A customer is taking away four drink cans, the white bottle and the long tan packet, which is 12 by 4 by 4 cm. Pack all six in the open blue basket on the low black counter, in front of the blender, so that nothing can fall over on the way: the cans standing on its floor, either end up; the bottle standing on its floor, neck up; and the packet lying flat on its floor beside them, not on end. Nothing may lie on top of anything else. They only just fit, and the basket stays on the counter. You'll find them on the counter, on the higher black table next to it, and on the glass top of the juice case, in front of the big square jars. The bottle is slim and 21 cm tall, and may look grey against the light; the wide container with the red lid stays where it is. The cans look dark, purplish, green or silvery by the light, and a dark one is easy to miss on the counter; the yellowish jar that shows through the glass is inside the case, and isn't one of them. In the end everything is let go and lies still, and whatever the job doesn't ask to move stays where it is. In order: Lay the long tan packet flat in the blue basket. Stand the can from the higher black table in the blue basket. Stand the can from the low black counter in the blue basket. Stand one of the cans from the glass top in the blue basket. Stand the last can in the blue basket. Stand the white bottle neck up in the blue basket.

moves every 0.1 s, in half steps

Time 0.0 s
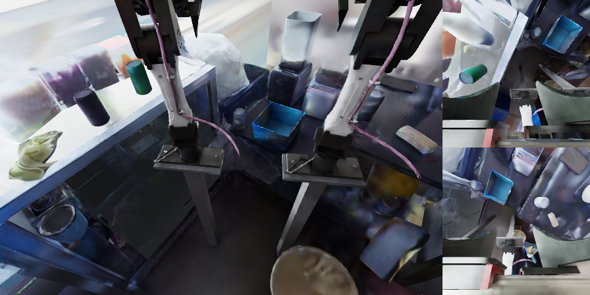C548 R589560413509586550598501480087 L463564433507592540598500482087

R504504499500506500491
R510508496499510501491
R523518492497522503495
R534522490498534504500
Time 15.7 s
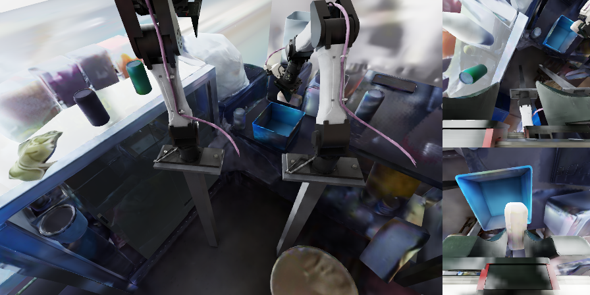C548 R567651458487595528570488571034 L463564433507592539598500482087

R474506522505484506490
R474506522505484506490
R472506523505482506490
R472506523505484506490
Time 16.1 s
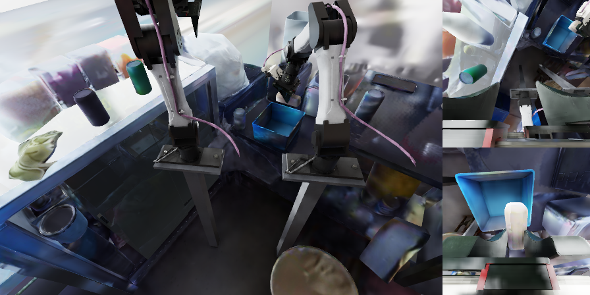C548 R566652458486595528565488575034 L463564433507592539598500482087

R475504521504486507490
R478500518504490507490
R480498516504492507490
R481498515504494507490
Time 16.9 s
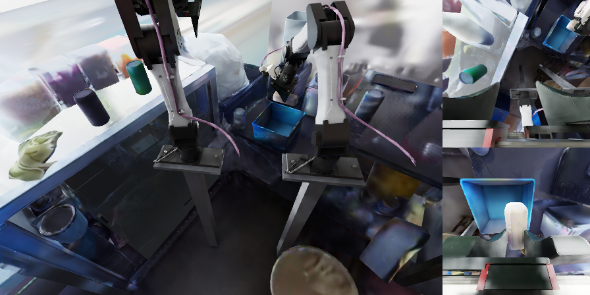C548 R563652461482594528562489578034 L463564433507592539598500482087

hold
hold
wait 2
R501518499
R502534496497500497490
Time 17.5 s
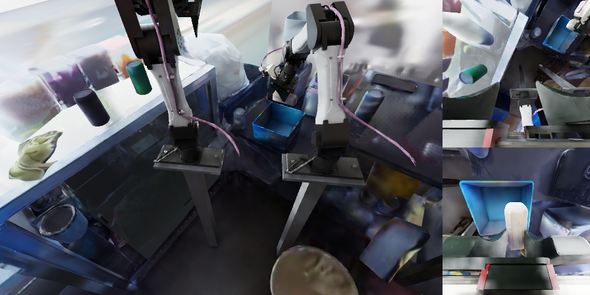C548 R563653462481594530562488578034 L463564433507592539598500482087

R502558490494500497490
R503574486492502497490
R506582486492502497490
R508584485493502496490
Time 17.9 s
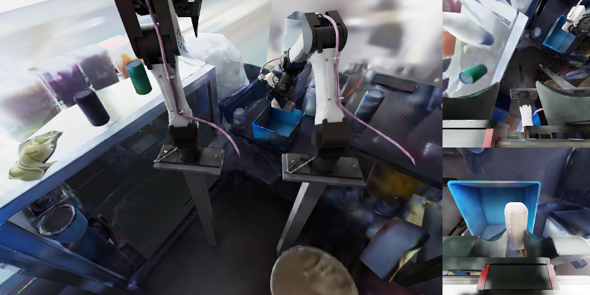C548 R563665462481594528561489578034 L463564433507592539598500482087

R507580487495502494490
R507578487496502496490
R510578488497502494490
R510578490500502494490
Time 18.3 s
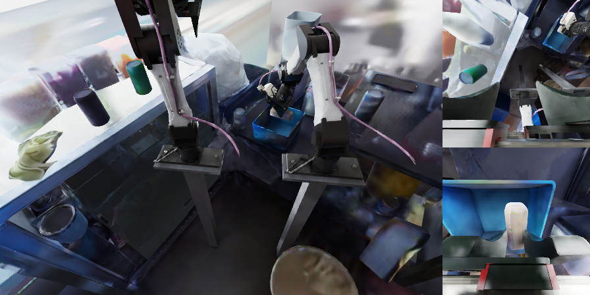C548 R562679462481594528561489578034 L463564433507592539598500482087

R512576492500502494490
R513570490500502494490
R513550490497502494490
R517534506
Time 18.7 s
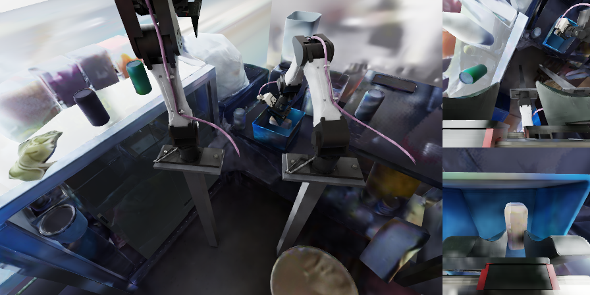C548 R563690461481594528561489578034 L463564433507592539598500482087

R521522522503502494490
R522520523504502496490
R520516509
R520518503
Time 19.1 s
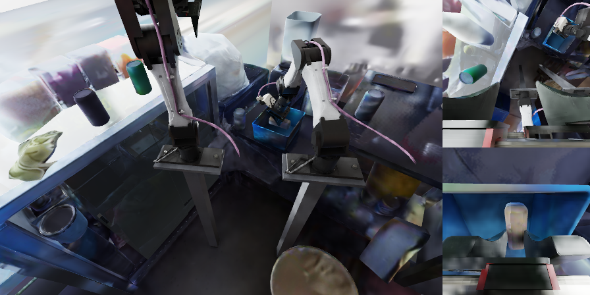C548 R563693464481594530560487579034 L463564433507592539598500482087

R522514506
R524514508
R525514506
R524512502
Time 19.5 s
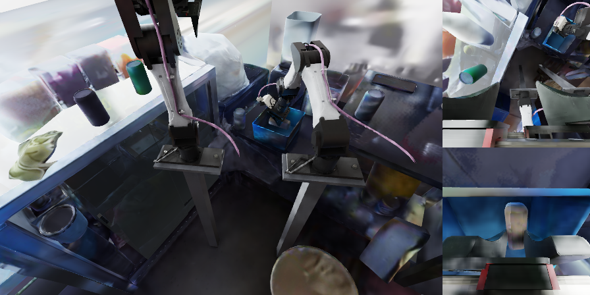C548 R563695466481593530560487579034 L463564433507592539598500482087

R523514498
R521516499
R520512498
R520508495
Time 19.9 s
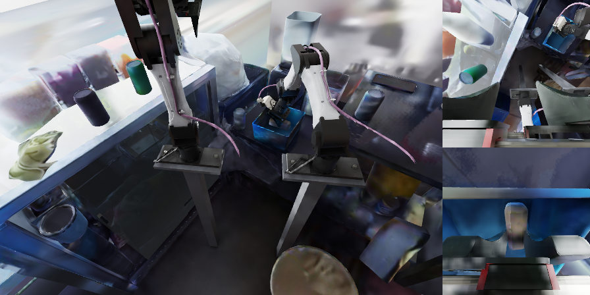C548 R564697466481594530560487579034 L463564433507592539598500482087

R518502496
R518500496
R518502496
R518500496
R516502496
R510502496
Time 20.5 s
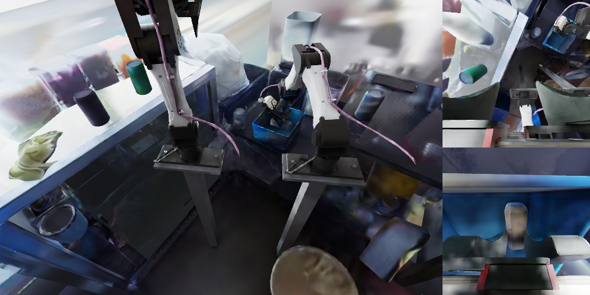C548 R565697466482594530561487578034 L463564433507592539598500482087

R506500497
R503500497
R503500497
hold
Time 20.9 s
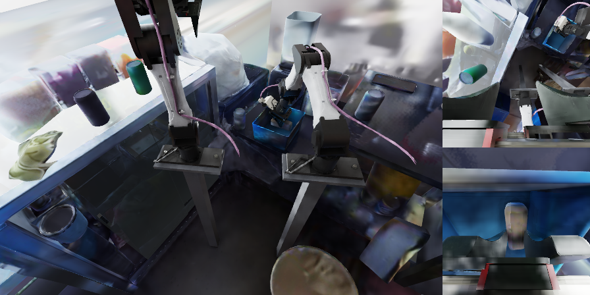C548 R566698466482594530561487578034 L463564433507592539598500482087

hold
hold
R500500500500500500521
R500500500500500500521
R500500500500500500518
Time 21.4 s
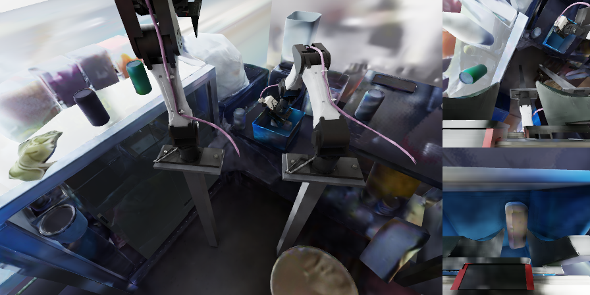C548 R566698466483594530561486578053 L463564433507592539598500482087

hold
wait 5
R499494499
R497488500
R496468501
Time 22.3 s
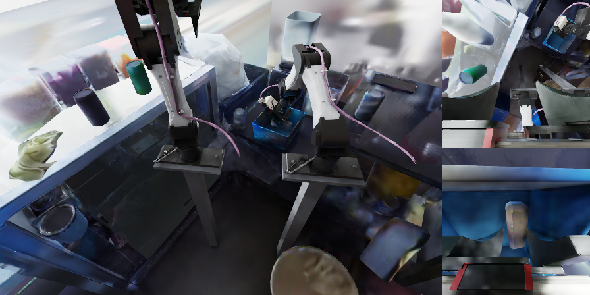C548 R566698465483594529561487578053 L463564433507592539598500482087

R494450503
R490422507
R488396514506500500500
R488374517508502500500
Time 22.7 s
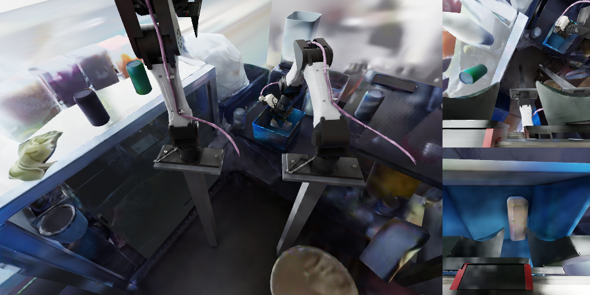C548 R566691463483595526561490578053 L463564433507592539598500482087

R490368515511504500500
R500370500510512502500
R509374489507520502500
R525378477506534503500
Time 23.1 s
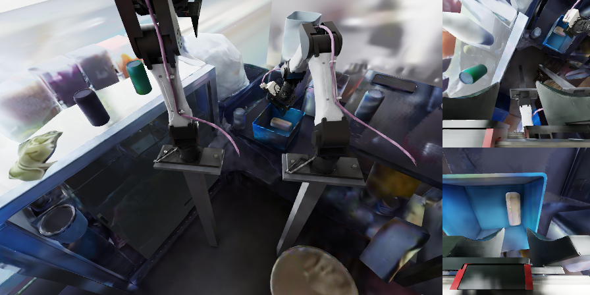C548 R566673463484594529565488575053 L463564433507592539598500482087

R536378471508544503500
R553378463510552505500
R559378458510556505500
R562380455510558505500
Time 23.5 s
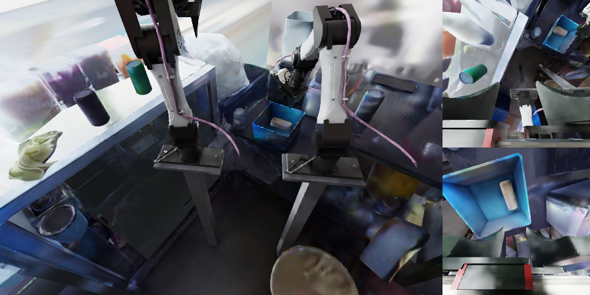C548 R574656457490593535581487558053 L463564433507592539598500482087

R561384451510558505500
R561388448510556505500
R564392445510556505500
R567394442513556505500
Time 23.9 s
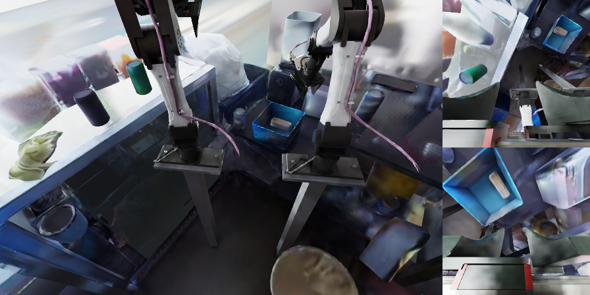C548 R585639450498592539593488533053 L463564433507592539598500482087

R567398440513556505500
R567404437514556503500
R565408435513556502500
R564418434513554502500
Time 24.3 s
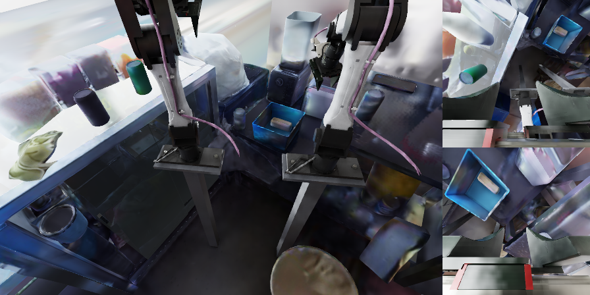C548 R597624441509590543599488506053 L463564433507592539598500482087

R564424434513552502500
R558434434513550502500
R554442435513548502500
R551450438514546503500
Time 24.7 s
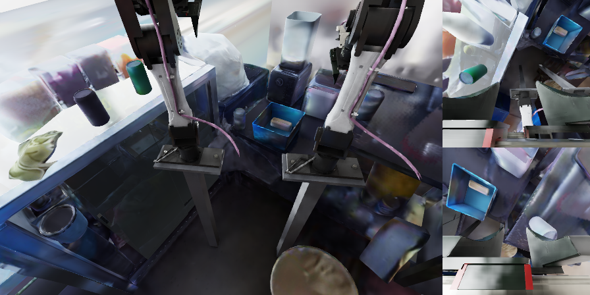C548 R608614432519587545597489480053 L463564433507592539598500482087

R551456438514546503500
R550466436513548505500
R547472436513548505500
R528482454510534505500
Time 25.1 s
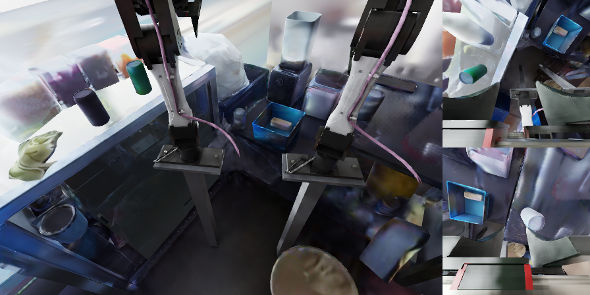C548 R618609424528585545590492458053 L463564433507592539598500482087

R525490457508534506500
R525496460510532507500
R525498457510532507500
R519500465510530507500
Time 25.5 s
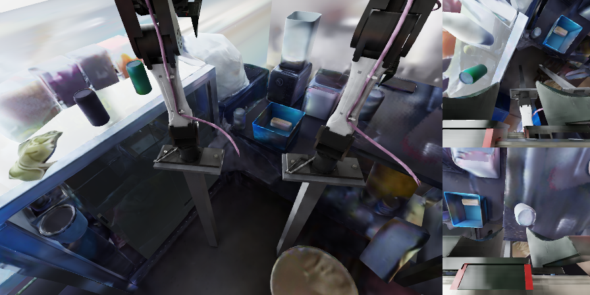C548 R623609418532585542583496444053 L463564433507592539598500482087

R515498475511524506500
R512500481511522506500
R506500483510518505500
R502502487510514505500
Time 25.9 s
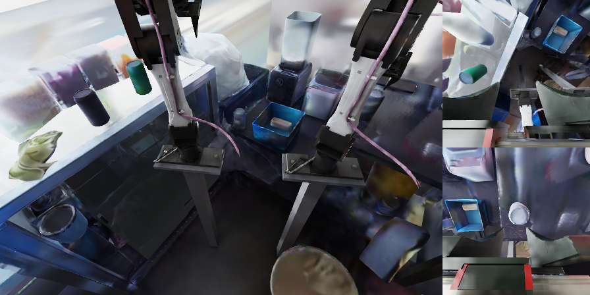C548 R627610415535585540576499435053 L463564433507592539598500482087

R497500491510510505500
R499500490510510505500
R500502492510512505500
R500504492510512505500
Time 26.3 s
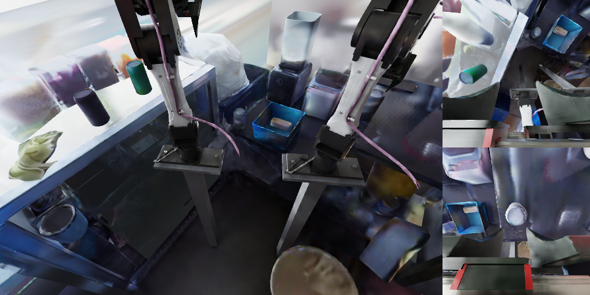C548 R629610413536584540573501431053 L463564433507592539598500482087

R495502494508508503500
R490500495507504504500
R489498500506502503500
R490498498507502502500
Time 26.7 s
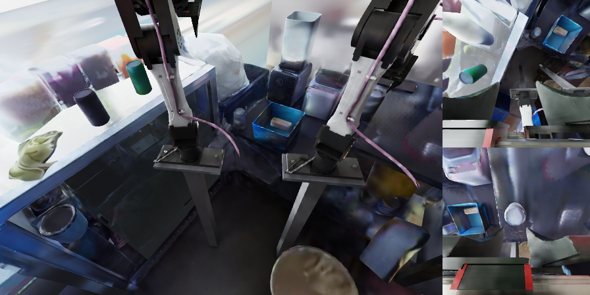C548 R629611413536584540572502430053 L463564433507592539598500482087

R490498498507502502500
R490498498506502503500
R492494500
R496492501
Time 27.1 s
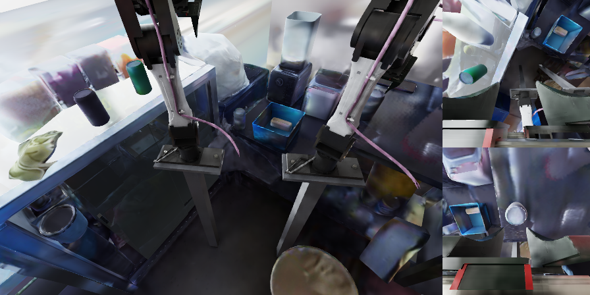C548 R628611413536584541571504430053 L463564433507592539598500482087

R497496500
hold
hold
hold
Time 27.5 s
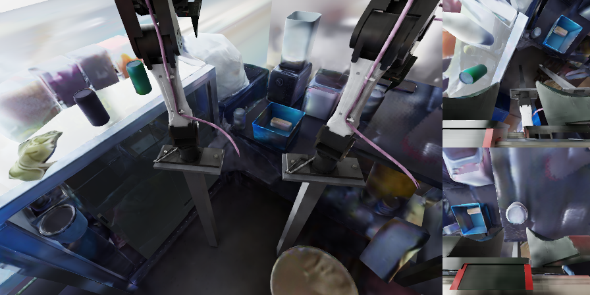C548 R628611413535584541571505430053 L463564433507592539598500482087

hold
R507514504501500499533
R514526509501500499533
R514542509500500500518
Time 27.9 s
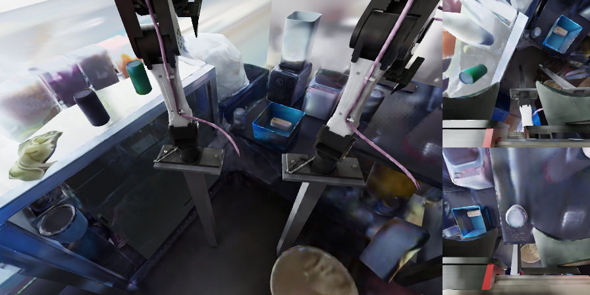C548 R630611414538581544571505429086 L463564433507592539598500482087

R511554509
R505562506493500507500
R503556503493498507500
R503540503494498505500
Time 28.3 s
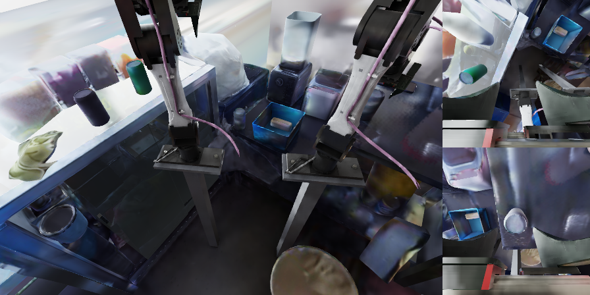C548 R632617416538581544571505429086 L463564433507592539598500482087

R503534503494500505500
R503534503496500504500
R503536503496500504500
R501538501494500505500
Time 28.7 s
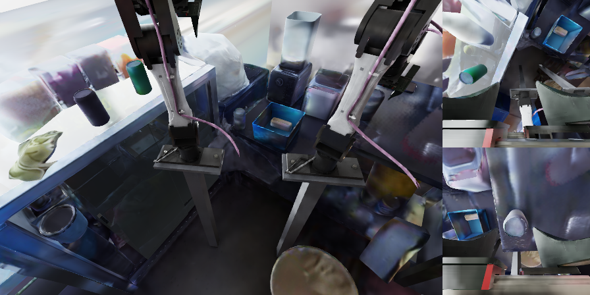C548 R632619417538581544571505429086 L463564433507592539598500482087

R501540501494500505500
R501538501494500505500
R499532499494500505500
R497526497494500505500
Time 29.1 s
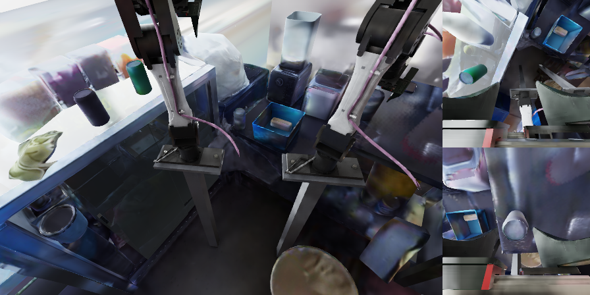C548 R633621417538582544571505429086 L463564433507592539598500482087

R499524499496500504500
R499522499496500504500
R497522497496500504500
R497518497496500504500
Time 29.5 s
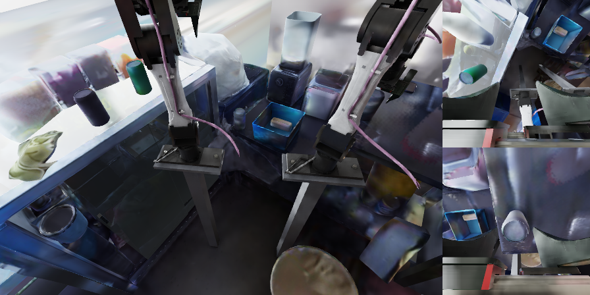C548 R633623417537582543571505429086 L463564433507592539598500482087

R499510499
R500504500
hold
hold
hold
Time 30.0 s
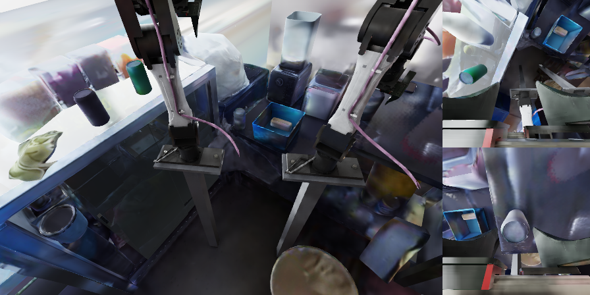C548 R633624417536583542571505429086 L463564433507592539598500482087

R500500500500500500460
R500500500500500500460
R500498500500498500460
R500500500500498500460
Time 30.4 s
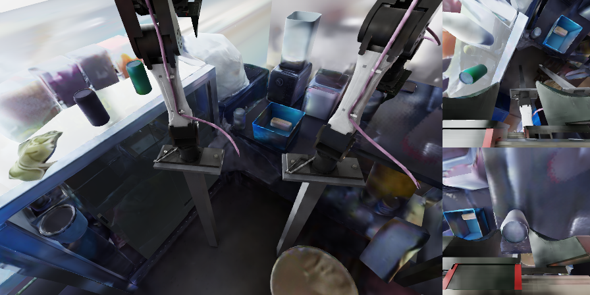C548 R633624417536583542570505429062 L463564433507592539598500482087

R500500500500498500460
R500500500500498500460
hold
R500500500
R501490501
R501482504
R503462509
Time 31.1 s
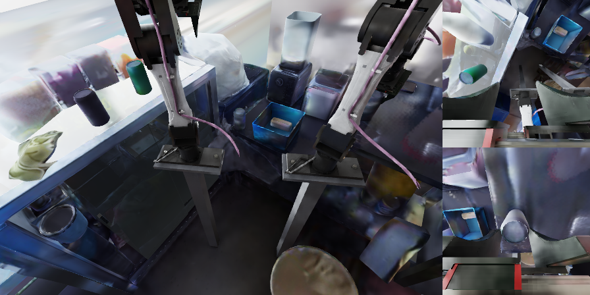C548 R632624416535584541571505430062 L463564433507592539598500482087

R505442514
R501426530504496493490
R497412547512492486490
R483412558515488483490
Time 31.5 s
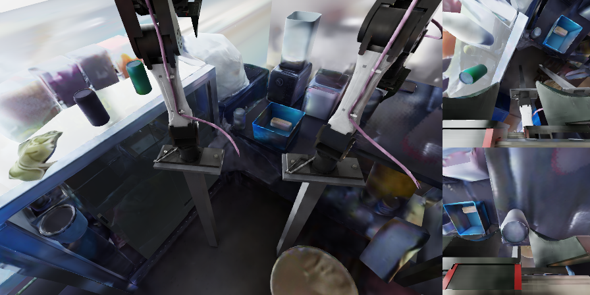C548 R629622416530588538572505431062 L463564433507592539598500482087

R460418560515484483490
R446422559516484485490
R445424558517486484490
R439434552516488485490
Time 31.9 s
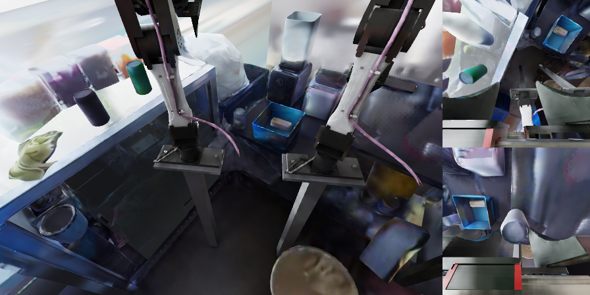C548 R618618423525587543580506440062 L463564433507592539598500482087

R435448545515490486490
R432460536512490489490
R431468532510492490490
R434472535512492489490
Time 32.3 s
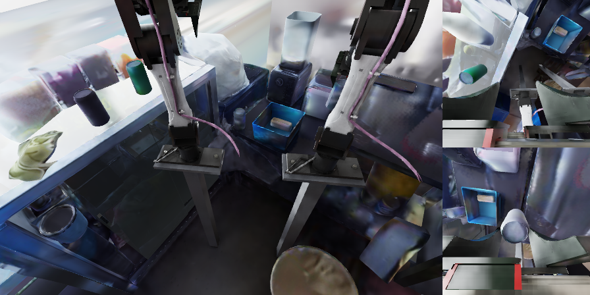C548 R604619428520587545586506449062 L463564433507592539598500482087

R434472538514492489490
R434472538514492489490
R435474536514492489490
R435476536514494489490
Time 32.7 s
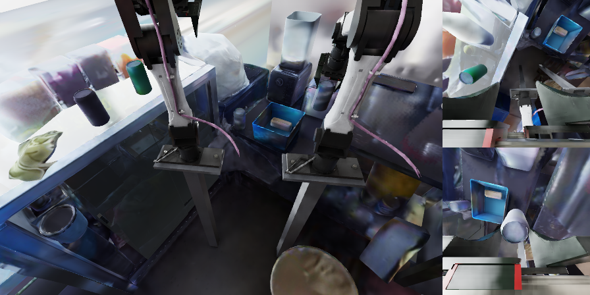C548 R591621433517587547590506457062 L463564433507592539598500482087

R437480538513494490490
R435486536513494490490
R435494539512494492490
R434504535510494493490
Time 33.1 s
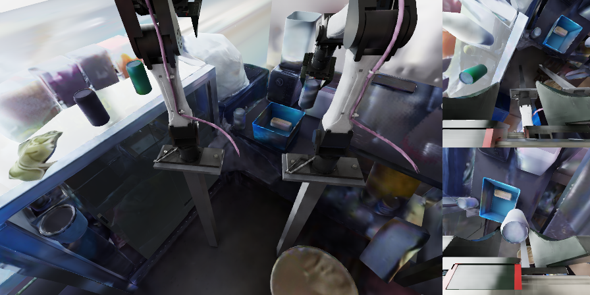C548 R579622438513585551594506466062 L463564433507592539598500482087

R434510532507494493490
R434510532507494493490
R434510535510494493490
R435510536510494493490
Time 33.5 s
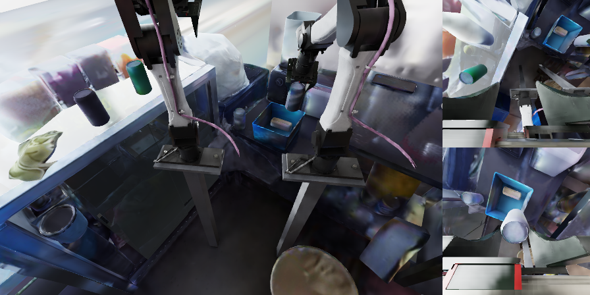C548 R566627441509585552596505474062 L463564433507592539598500482087

R435510536510494493490
R440510535510494493490
R448502538513494493490
R458492540514496495490
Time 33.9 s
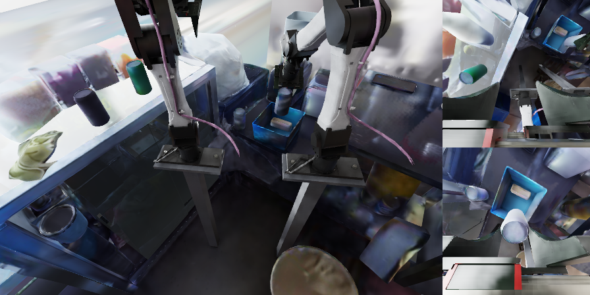C548 R556634443506586551598505481062 L463564433507592539598500482087

R466486537514498495490
R471482539517500495490
R473476542517500495490
R478474540517500495490
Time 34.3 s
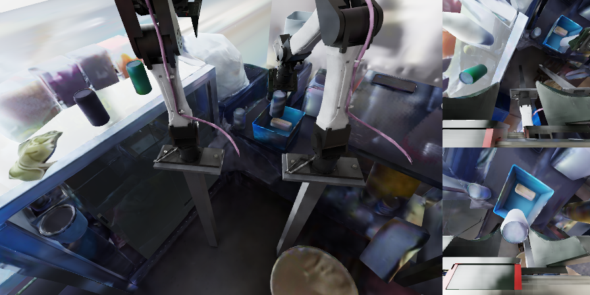C548 R551638443504586551599504485062 L463564433507592539598500482087

R482474539516502496490
R485468542517502495490
R483466543518502496490
R482464545518502496490
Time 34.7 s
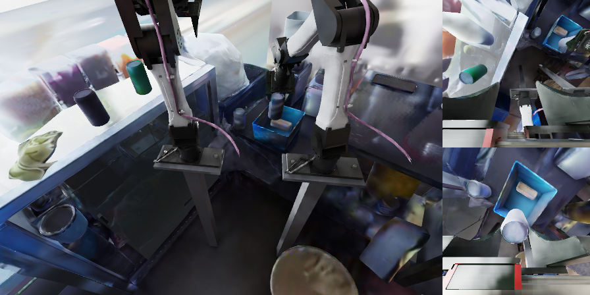C548 R549640443504586550599503486062 L463564433507592539598500482087

R480464546518500496490
R483464543518502496490
R487460545518504496490
R492458544518504496490
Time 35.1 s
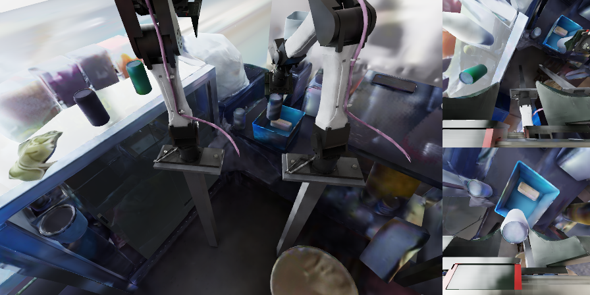C548 R548640444503586550599503488062 L463564433507592539598500482087

R492456544520504498490
R493458542520504498490
R493458542518504496490
R495462535514504498490
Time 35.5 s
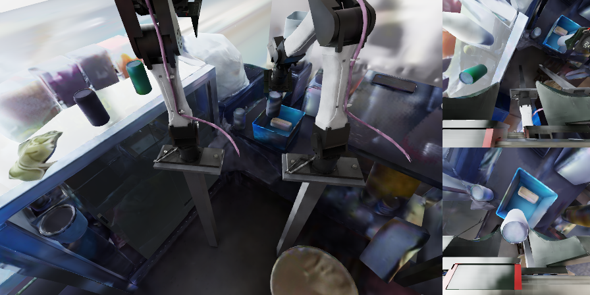C548 R547638447505584554599503487062 L463564433507592539598500482087

R498470524511504497490
R501482510507502499490
R500490503
R499490501
